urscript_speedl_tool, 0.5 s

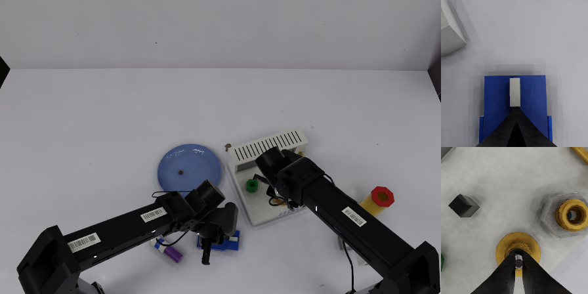R 169 791 335, 15 94 31, 89 1 -45, 7. L 7 838 228, 49 87 -6, -14 1 -99, 2. Camera 877, 0 85 52, 100 1 0

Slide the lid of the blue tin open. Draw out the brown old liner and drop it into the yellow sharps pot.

speedl(in_tool([0.000, 0.000, 0.000, 0.00, 0.00, 0.00]), a=5) # right
rq_move(255) # right
speedl(in_tool([0.031, 0.000, 0.018, 0.00, 0.00, 0.00]), a=5) # left
rq_move(250) # left
